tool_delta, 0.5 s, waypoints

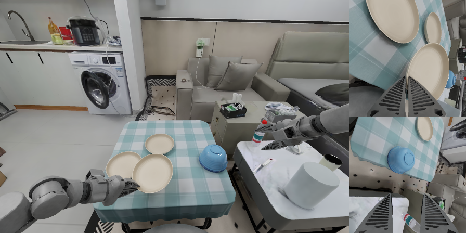R 420 453 506, -21 79 58, -27 -61 74, 78. L -162 621 364, 48 72 50, 52 -69 50, 3. Base. Camera 713, 1 55 84, 100 -2 0

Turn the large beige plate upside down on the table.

R500500500500500500502 L499568464473514562497 B500500500
